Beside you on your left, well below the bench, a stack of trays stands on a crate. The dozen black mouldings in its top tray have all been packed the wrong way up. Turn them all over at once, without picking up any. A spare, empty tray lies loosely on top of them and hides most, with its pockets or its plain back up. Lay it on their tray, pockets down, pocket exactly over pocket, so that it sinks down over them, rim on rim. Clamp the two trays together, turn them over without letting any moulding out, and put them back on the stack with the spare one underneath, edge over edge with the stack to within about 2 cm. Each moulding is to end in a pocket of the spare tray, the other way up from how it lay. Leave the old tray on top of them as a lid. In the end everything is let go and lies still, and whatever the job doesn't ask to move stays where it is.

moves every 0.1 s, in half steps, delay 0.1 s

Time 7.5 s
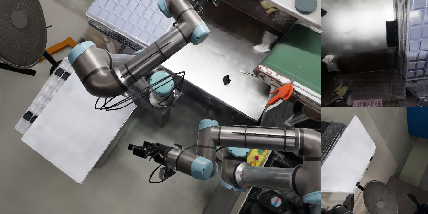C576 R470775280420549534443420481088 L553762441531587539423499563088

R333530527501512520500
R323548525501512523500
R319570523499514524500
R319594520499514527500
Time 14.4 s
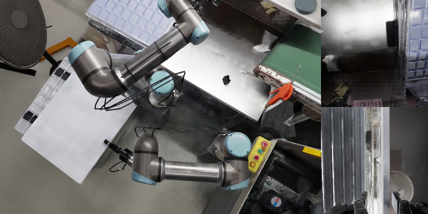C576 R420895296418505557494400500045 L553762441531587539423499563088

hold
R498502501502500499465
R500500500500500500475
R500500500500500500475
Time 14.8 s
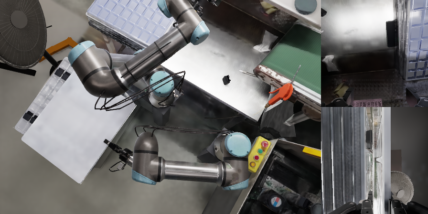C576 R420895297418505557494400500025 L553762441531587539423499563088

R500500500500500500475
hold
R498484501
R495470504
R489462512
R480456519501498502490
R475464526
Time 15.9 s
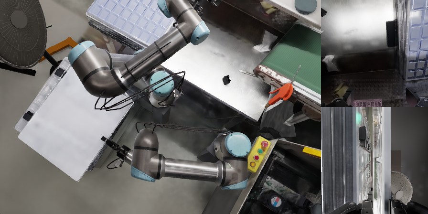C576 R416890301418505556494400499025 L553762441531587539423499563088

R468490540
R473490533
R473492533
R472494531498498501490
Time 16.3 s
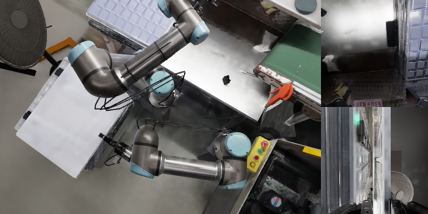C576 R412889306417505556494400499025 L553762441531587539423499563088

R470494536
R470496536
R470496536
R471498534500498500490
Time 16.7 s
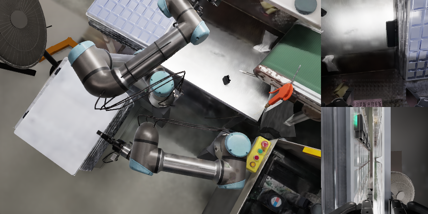C576 R409889310417505555494400500025 L553762441531587539423499563088

R474500532
R476502530
R478502526
R481500524500498500490
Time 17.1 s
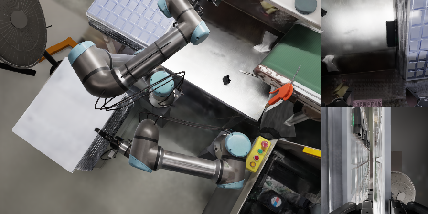C576 R406889314416505555494400500025 L553762441531587539423499563088

R482500523
R485500520
R486500517
R487500516
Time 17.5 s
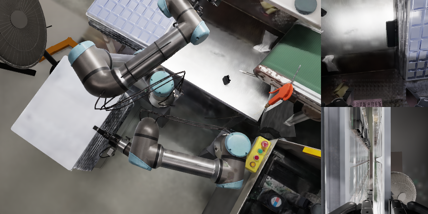C576 R404890316416505554493400500025 L553762441531587539423499563088

R489500515
R490500513
R491500510
R491500510
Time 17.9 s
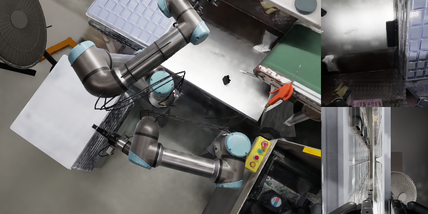C576 R403890318416505554493400500025 L553762441531587539423499563088

R492500509
R492500509500498500490
R494500508
R494500508
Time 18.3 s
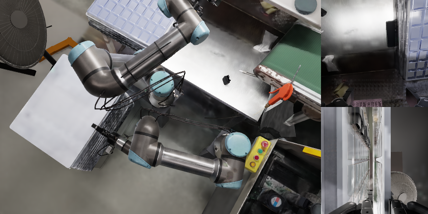C576 R402890319416505554493400500025 L553762441531587539423499563088

R495500507
R495498507
R495498507
R495498507
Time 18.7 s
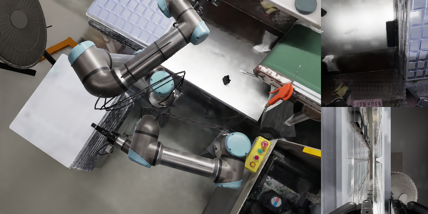C576 R401890320416506553493400500025 L553762441531587539423499563088

R495498507
R494500505
R494500505
R494500505
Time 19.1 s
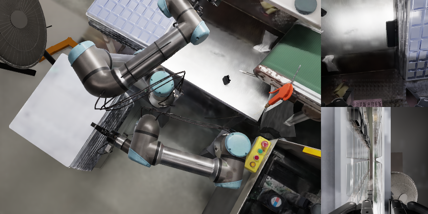C576 R400890321416506553493400500025 L553762441531587539423499563088

R495500504
R497498503
hold
hold
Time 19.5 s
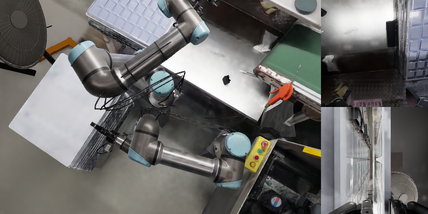C576 R400890321416506553493400500025 L553762441531587539423499563088

hold
R494502505499500498490
R486506509496500495490
R486512509496500495490
R488518507496500495490
R491516505
R494518502
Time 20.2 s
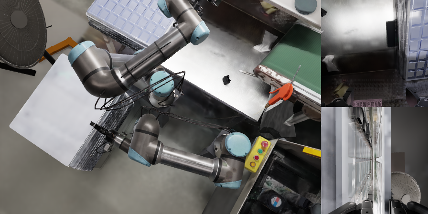C576 R398892322416508553491400501025 L553762441531587539423499563088

R498518501
R502514499499500498490
R507510496
R512508493497500497490
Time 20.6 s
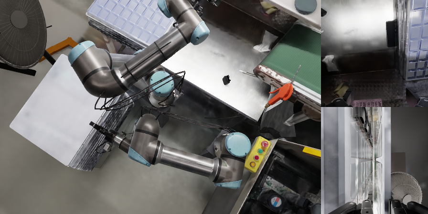C576 R398893322416508553491400502025 L553762441531587539423499563088

R523506486
R529502481
R527498483
R530496480
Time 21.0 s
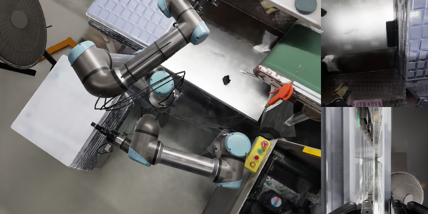C576 R401894321416510553490401502025 L553762441531587539423499563088

R533496477
R535496476
R538494474499500498490
R539494472
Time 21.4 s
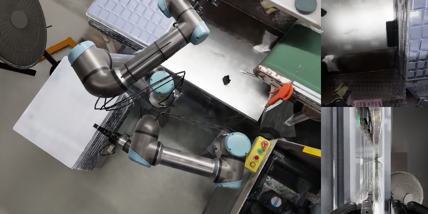C576 R405894319416510553490401503025 L553762441531587539423499563088

R538494474
R536496475
R533496477
R526496484
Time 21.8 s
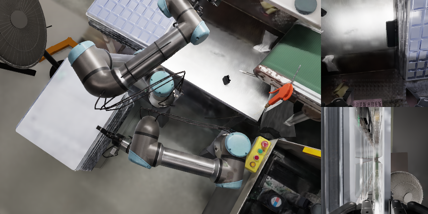C576 R409894316416511553489401503025 L553762441531587539423499563088

R518496487
R508492494501500502514
R502488496503500503510
R505488496504500505512
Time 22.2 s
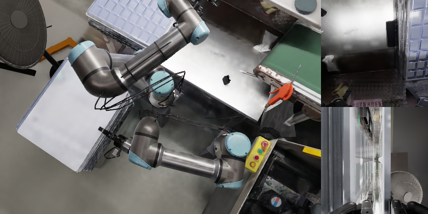C576 R411894315416511553489401503025 L553762441531587539423499563088

R508488494502500506512
R518492487502500506511
R527498483
R533500477
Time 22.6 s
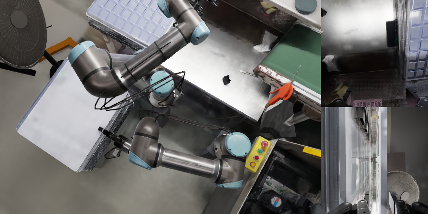C576 R412892314416508553492400502037 L553762441531587539423499563088

R530502480
R530504480501500502507
R529504481503500503507
R529506481503500503507
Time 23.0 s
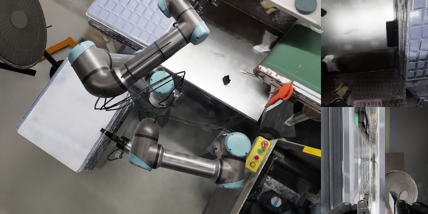C576 R416892312416507553492400501037 L553762441531587539423499563088

R526506484503500503507
R521510488501500502524
R515516490501500502522
R512518493500500500522
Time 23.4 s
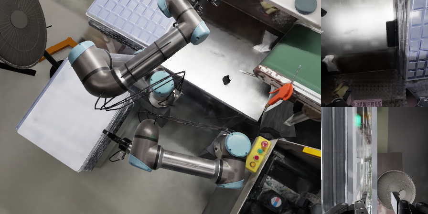C576 R418893310416505553494400500044 L553762441531587539423499563088

R508520494500500500522
R506518495500500500512
R505518496
R505514496
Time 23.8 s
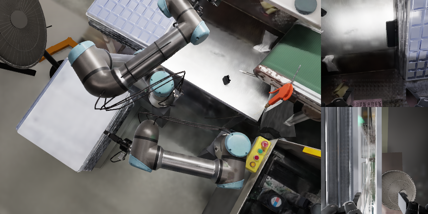C576 R419895310416505553494400500066 L553762441531587539423499563088

R503514497500500500509
R503514497500500500509
R503512497500500500508
R503512497500500500508
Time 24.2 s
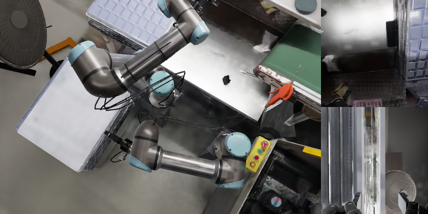C576 R420896309416505553494400500071 L553762441531587539423499563088

R502512499
R502512499
R502510499
R502510499
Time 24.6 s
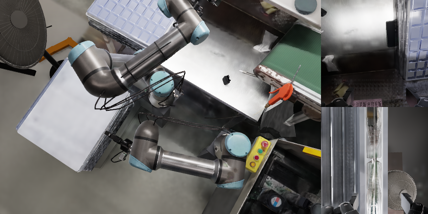C576 R420897309416505553494400500075 L553762441531587539423499563088

R502510499
R502510499
R502510499
R502510499
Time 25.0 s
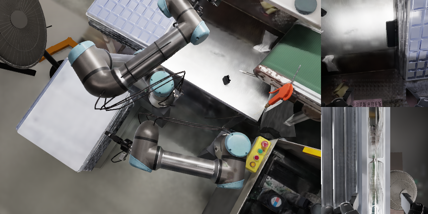C576 R420898309416505553494400500075 L553762441531587539423499563088

R502510499
R502510499
R502508499
R502506499
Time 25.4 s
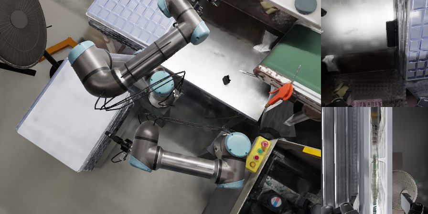C576 R420899309416505553494400500075 L553762441531587539423499563088

R502504499
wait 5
R491500505
R483502511
R477502516
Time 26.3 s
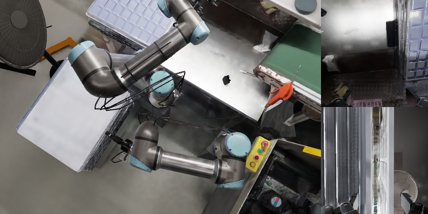C576 R419900309416505553494400500075 L553762441531587539423499563088

R473502520
R474502519
R474502519
R476502518
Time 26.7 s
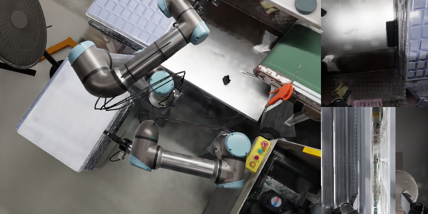C576 R416900311416505553494400500075 L553762441531587539423499563088

R477502516
R480502517
R482502515
R483502514
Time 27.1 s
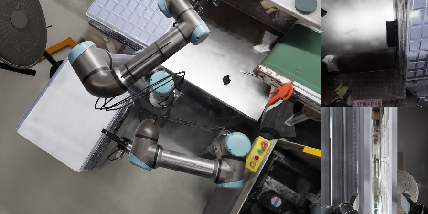C576 R414900313416505553494400500075 L553762441531587539423499563088

R485502513
R486500512
R488500510
R489500509
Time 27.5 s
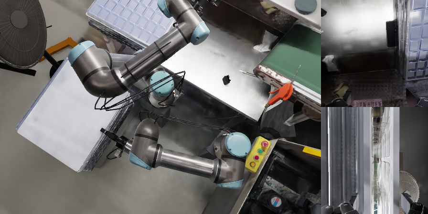C576 R412900314416505553494400500075 L553762441531587539423499563088

R491500508500498500493
R491502508500498500493
R491502508500498500493
R491502508
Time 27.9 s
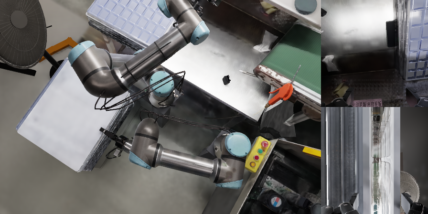C576 R411900315415505553494400500070 L553762441531587539423499563088

R492500506
R492500506
R492500506
R492500506
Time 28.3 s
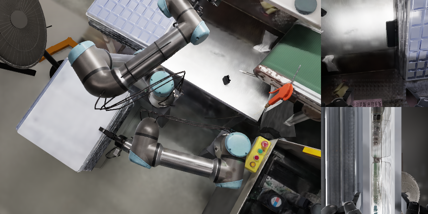C576 R410901316415505553494400500067 L553762441531587539423499563088

R492500506
R492500506
R492502506
R494502505
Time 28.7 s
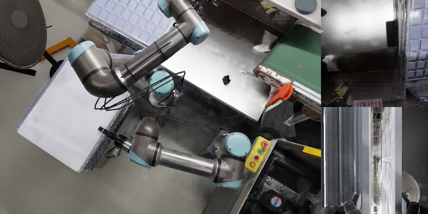C576 R409900316415505553494400500067 L553762441531587539423499563088

R494502505500500500460
R495500504500500500460
R497500503500500500460
hold
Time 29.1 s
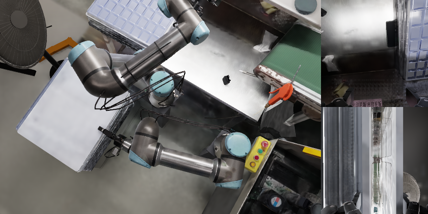C576 R409901316415505553494400500057 L553762441531587539423499563088

R498500501500500500460
R500500503500500500460
R500500503500500500460
R500500503500500500460
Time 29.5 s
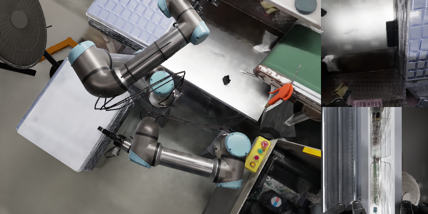C576 R409901317415505553494400500050 L553762441531587539423499563088

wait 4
R501454486495500494490
R502406475491498486490
R504364455486496480490
R504332439484494477490
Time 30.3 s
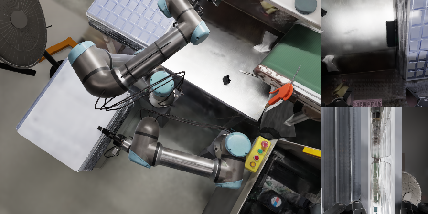C576 R409895315415510552490401502050 L553762441531587539423499563088

R503362448486496483490
R506358438486494480490
R508354431485494479490
R509342417481492474490
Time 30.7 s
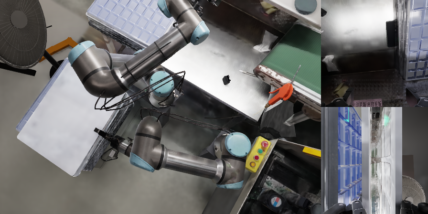C576 R409878309416521549481402509050 L553762441531587539423499563088

R509372433485494479490
R511366426484492477490
R510362419484492474490
R511350407482490468490
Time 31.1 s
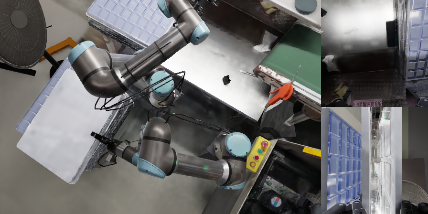C576 R410862300417533545471406515050 L553762441531587539423499563088

R508378423487492475490
R511372416486490470490
R514368410483490467490
R514356398481488461490
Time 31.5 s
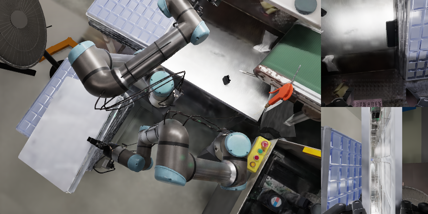C576 R410847290421546539458411519050 L553762441531587539423499563088

R512382417484492469490
R514376410485490466490
R514370405484490462490
R514356392481488456490
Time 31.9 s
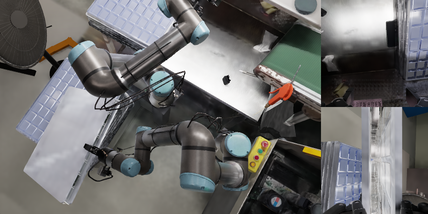C576 R412832280427561533444420523050 L553762441531587539423499563088

R512382412485492466490
R516376406484490462490
R516372401483490457490
R515370396485484450490
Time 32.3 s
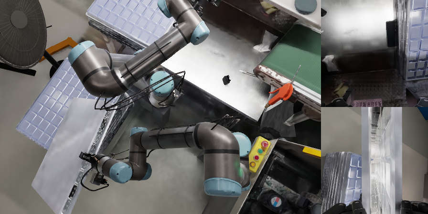C576 R413818268438574525430433526050 L553762441531587539423499563088

R517368395488478445490
R518376399490474444490
R518384407491470442490
R519396417491468442490
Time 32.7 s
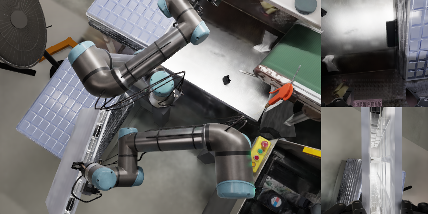C576 R414804256455588516415453522050 L553762441531587539423499563088

R515408425490468441490
R514426436488468439490
R515438446488468439490
R512456461502430452490
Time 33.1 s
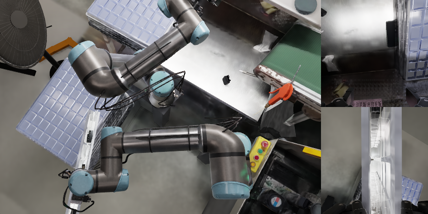C576 R415794248477597507403477511050 L553762441531587539423499563088

R509470474510390465490
R506482485515352477490
R502490490517326486490
R501494494518314490490
